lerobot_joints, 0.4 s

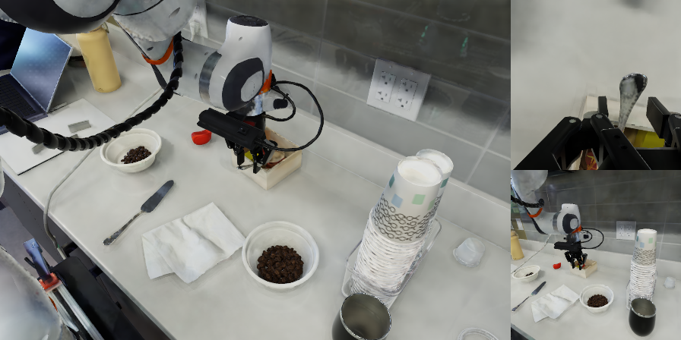R joints 8 18 5 -127 -2 145 5, 534 129 86, 0 1 -100, -17 99 1, 44. Camera 76 -346 695, 51 51 -69, 70 -71 0
{"j1.pos": 8.3, "j2.pos": 18.0, "j3.pos": 5.0, "j4.pos": -127.3, "j5.pos": -1.9, "j6.pos": 145.1, "j7.pos": 4.6, "grip.pos": 49}

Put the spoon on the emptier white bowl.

{"j1.pos": 8.5, "j2.pos": 17.2, "j3.pos": 4.6, "j4.pos": -128.5, "j5.pos": -2.3, "j6.pos": 145.7, "j7.pos": 5.4, "grip.pos": 2}
